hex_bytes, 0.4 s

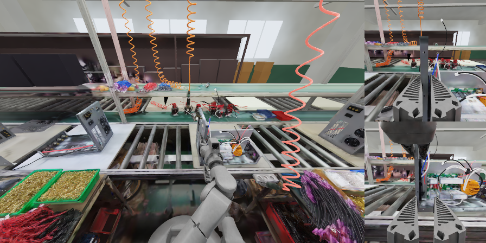R 184 623 406, -2 8 100, 100 -1 2, 53. L 148 456 515, -3 15 99, 100 0 3, 25. Base. Camera 717, 0 54 84, 100 0 0

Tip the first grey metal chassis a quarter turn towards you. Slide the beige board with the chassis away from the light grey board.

8008008008008008008CB7FF8327FA7F87F9802FFF800800800
